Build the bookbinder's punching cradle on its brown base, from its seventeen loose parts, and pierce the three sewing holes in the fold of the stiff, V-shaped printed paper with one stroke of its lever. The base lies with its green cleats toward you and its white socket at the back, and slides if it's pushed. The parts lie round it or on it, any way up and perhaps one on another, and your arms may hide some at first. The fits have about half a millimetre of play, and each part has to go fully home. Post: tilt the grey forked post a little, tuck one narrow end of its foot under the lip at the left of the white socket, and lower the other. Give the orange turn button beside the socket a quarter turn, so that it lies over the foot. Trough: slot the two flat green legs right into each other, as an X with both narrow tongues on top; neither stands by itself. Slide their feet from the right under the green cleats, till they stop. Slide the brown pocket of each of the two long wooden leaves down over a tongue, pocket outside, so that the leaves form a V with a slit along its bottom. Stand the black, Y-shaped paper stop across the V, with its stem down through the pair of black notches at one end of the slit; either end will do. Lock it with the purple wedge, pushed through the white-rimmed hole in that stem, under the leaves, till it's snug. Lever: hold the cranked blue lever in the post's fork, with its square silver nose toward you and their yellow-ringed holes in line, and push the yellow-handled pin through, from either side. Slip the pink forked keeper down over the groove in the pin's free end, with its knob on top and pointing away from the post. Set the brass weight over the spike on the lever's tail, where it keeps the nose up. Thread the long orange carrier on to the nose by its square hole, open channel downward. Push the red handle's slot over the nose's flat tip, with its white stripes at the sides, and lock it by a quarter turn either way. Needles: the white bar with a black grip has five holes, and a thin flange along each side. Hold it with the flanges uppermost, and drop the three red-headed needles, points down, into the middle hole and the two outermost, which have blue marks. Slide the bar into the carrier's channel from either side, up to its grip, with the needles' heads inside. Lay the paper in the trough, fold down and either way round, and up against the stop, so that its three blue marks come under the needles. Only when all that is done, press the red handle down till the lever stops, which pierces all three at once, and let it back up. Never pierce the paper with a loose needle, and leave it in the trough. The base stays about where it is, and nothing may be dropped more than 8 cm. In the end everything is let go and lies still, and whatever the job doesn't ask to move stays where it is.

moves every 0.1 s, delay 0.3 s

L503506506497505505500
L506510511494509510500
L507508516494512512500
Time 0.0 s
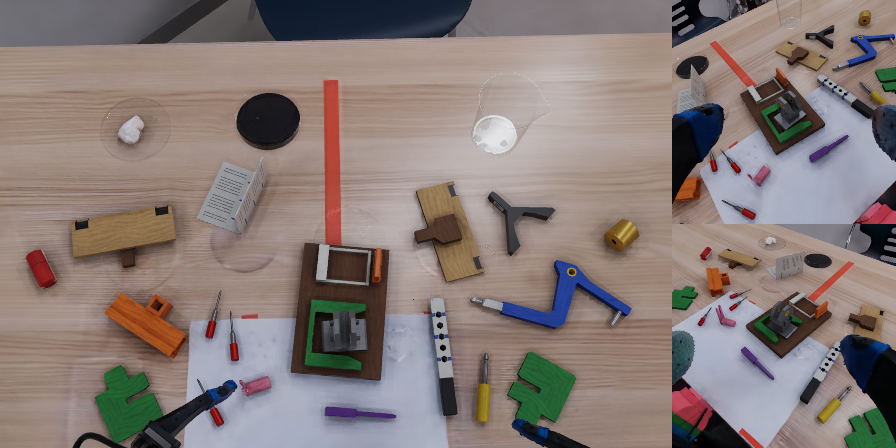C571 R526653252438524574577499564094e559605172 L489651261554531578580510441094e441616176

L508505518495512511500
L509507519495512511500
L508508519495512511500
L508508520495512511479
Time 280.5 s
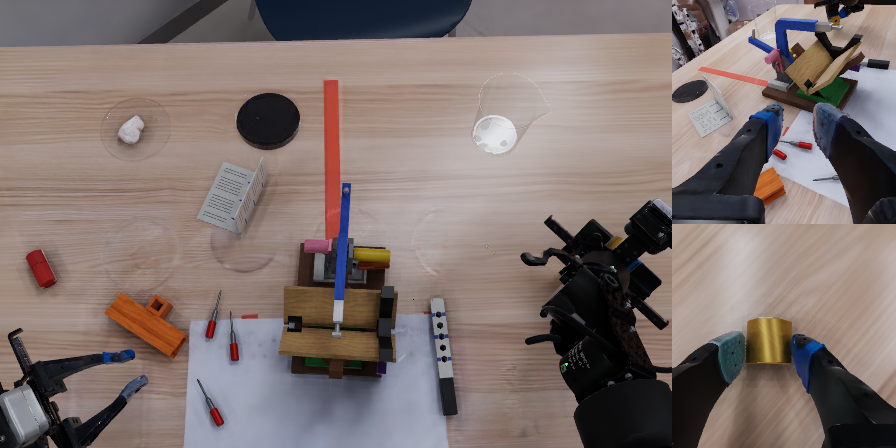C571 R585700313552570550569501427029e557633242 L454666273586511550548514414019e414615220

hold
R498501499
hold
hold
hold
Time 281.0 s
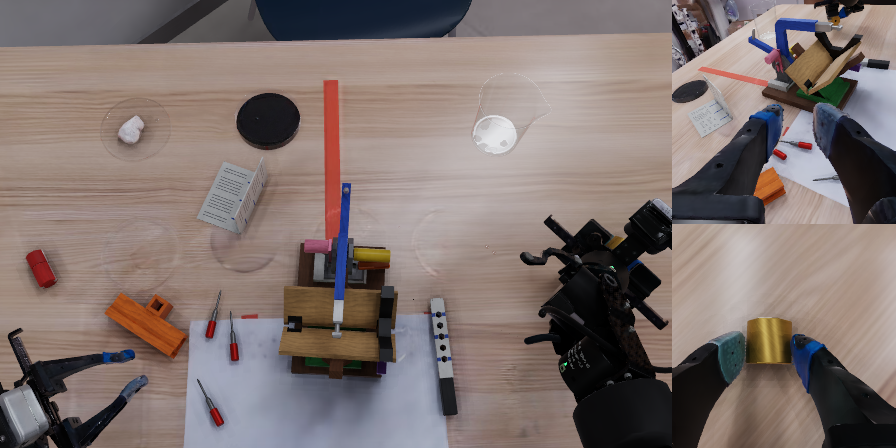C571 R585700313552569550569501427029e557633242 L454666273586511550548514414019e414615220

hold
R500490498499498499490
R500478496499495497490
R503478498501489492490
R506483501503484488490
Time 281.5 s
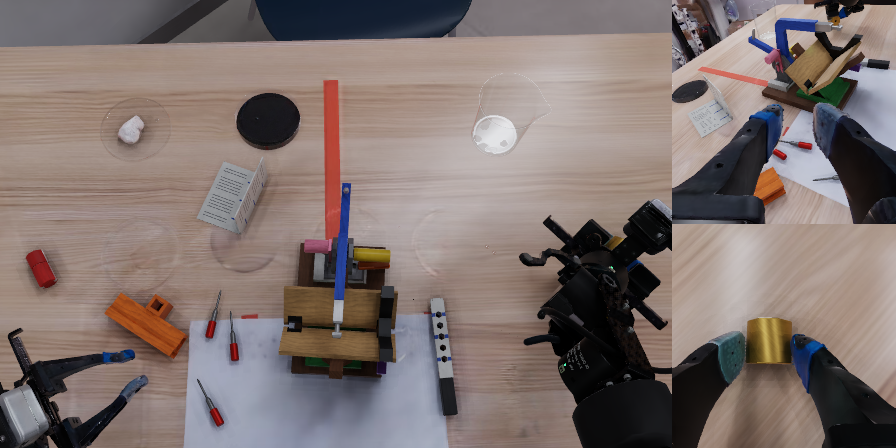C571 R584700312551570550569501427029e558633241 L454666273586511550548514414019e414615220

R503491499503482488490
R503494497503482487490e508501482
R504493497502482487490e507500483
R503494497502483488490
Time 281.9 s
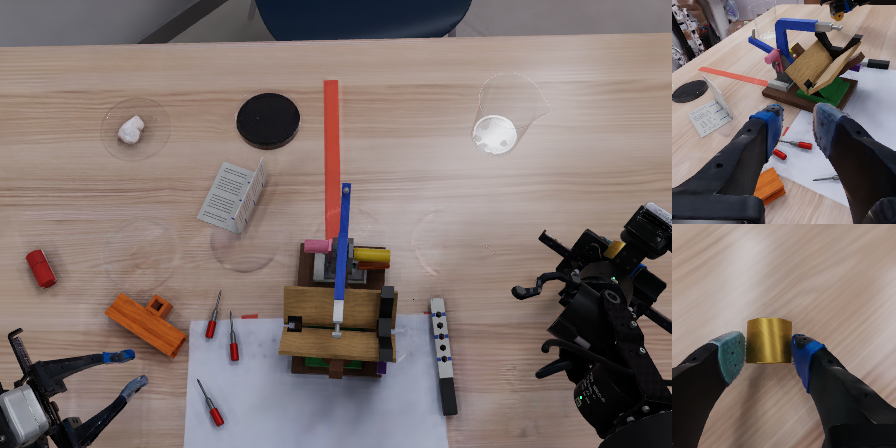C571 R582695309548566558581493441029e564633233 L454666273586511550548514414019e414615220

R504493498502483488490
R504493498501482487490
R502493498500482488490
R502493498500482488490
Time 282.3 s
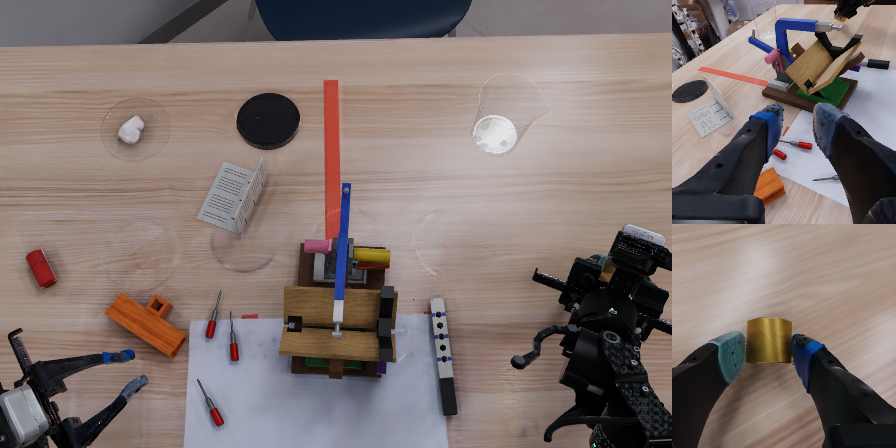C571 R582695307542560568590482460029e567633228 L454666273586511550548514414019e414615220

R502493499500482487490
R501494498499482487490e509494493
R501494498499482488490e509494493
R502494497498484489490
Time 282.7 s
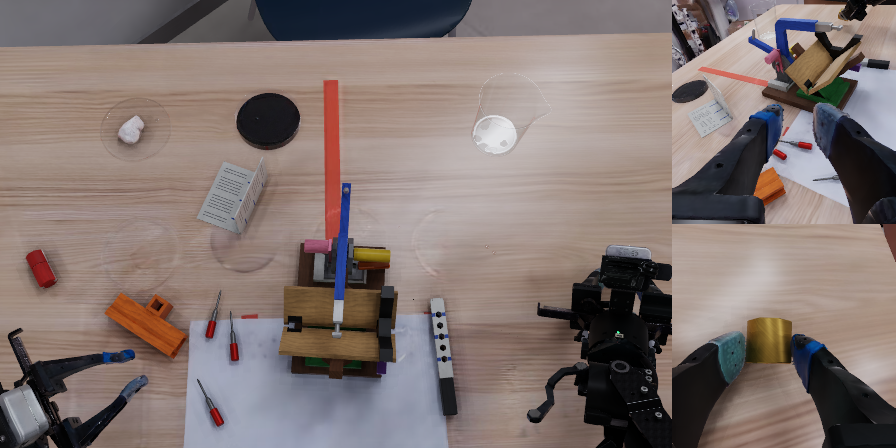C571 R582695304533556576593468483029e571630224 L454666273586511550548514414019e414615220

R504492498498484487490
R502492499498483487490
R501494498497483488490
R501494498497483488490
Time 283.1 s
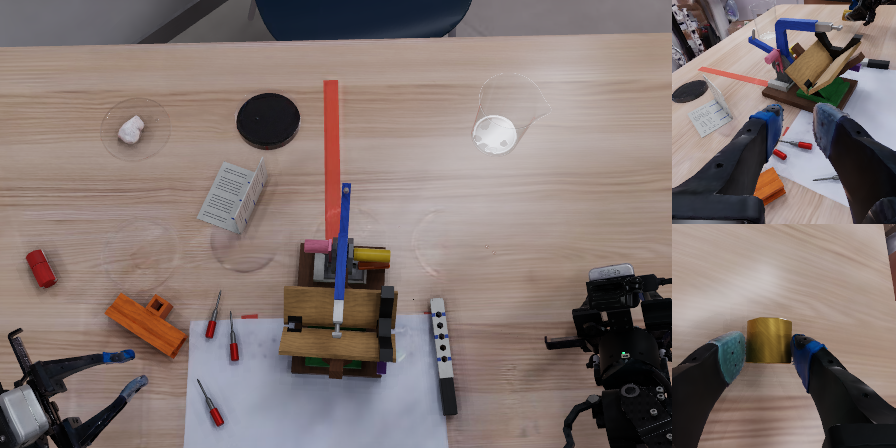C571 R581695302523555580588454506029e575628222 L454666273586511550548514414019e414615220

R501494498497483487490
R501494498496483487490
R501495498496484488490
R502493500497485487490
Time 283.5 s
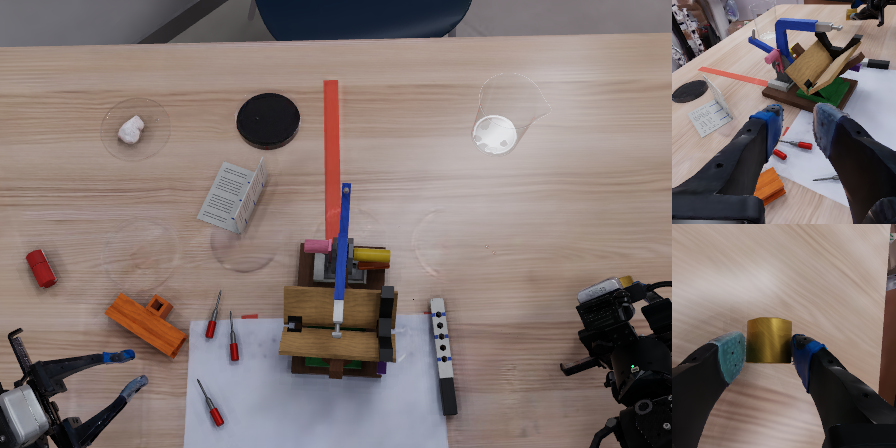C571 R581695299514557581576441529029e579624222 L454666273586511550548514414019e414615220

R502493500496485487490
R501493500496485487490
R502493499496485487490
R502494499496485487490
